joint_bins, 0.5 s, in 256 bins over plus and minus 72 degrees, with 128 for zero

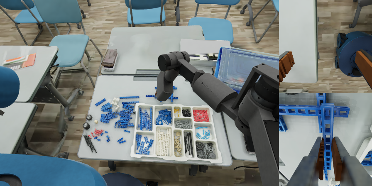R joints 15 78 -42 -83 -67 -64, 523 -225 49, 6 30 -95, -100 -2 -7, 7. L joints -47 17 -115 -104 103 -48, 305 434 225, -2 -3 -100, 7 -100 2, 68. Camera 79 -212 749, 54 10 -84, 7 -100 -7

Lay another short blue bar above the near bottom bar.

127 121 134 133 127 116 10 128 128 128 128 128 128 255
